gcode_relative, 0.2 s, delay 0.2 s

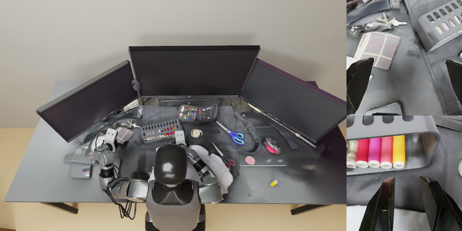R 356 -11 67, 80 13 -58, 16 -99 1, 25. L 282 298 172, 73 -25 -63, -30 -95 4, 82. Camera -188 -16 1130, 55 4 -83, 5 -100 -1

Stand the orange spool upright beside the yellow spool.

T1 G91 G1 X22.1 Y7.3 Z-7.2 A0.1 B-0.1 C-0.1 S23.6
T2 G91 G1 X0.0 Y0.0 Z0.0 A0.0 B0.0 C0.0 S81.8
